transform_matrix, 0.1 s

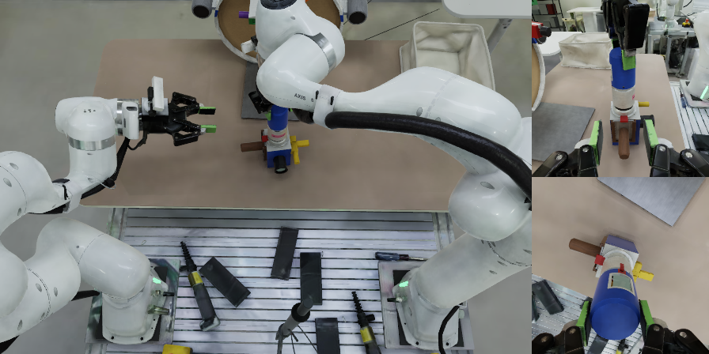R 363 12 240, -1 0 -100, 47 -88 0, 51. L 341 174 228, 14 -96 -23, -99 -14 0, 47. Camera -245 18 1165, 42 2 -91, 2 -100 -1
right matrix: 0.881 0.472 -0.014 0.363 0.472 -0.881 -0.005 0.012 -0.014 -0.002 -1.000 0.240; gripper: 0.051
left matrix: 0.029 -0.990 0.137 0.341 -0.233 -0.140 -0.962 0.174 0.972 -0.004 -0.235 0.228; gripper: 0.047

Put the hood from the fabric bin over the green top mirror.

right matrix: 0.881 0.472 -0.017 0.362 0.472 -0.881 -0.006 0.011 -0.018 -0.002 -1.000 0.231; gripper: 0.012
left matrix: 0.028 -0.990 0.137 0.341 -0.233 -0.140 -0.962 0.174 0.972 -0.005 -0.235 0.228
